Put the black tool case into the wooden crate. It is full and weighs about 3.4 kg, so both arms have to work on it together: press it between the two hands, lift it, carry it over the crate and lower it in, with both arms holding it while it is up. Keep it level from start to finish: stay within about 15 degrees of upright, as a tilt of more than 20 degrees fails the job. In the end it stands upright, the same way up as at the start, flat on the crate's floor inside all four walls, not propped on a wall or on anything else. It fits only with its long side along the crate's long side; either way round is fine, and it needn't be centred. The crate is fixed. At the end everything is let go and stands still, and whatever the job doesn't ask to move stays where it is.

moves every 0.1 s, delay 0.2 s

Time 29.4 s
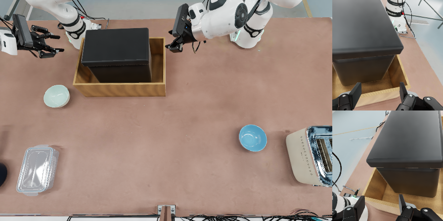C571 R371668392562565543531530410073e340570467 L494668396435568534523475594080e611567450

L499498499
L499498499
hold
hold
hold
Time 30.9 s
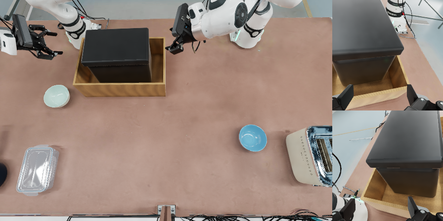C571 R371668392563565543530531410088e340570467 L494667396435568534523475594089e611567450

hold
hold
hold
hold
hold
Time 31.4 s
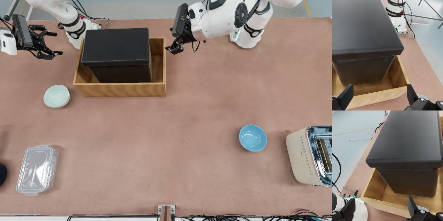C571 R371668392563565543530531410088e340570467 L494667396435568534523475594089e611567450

done
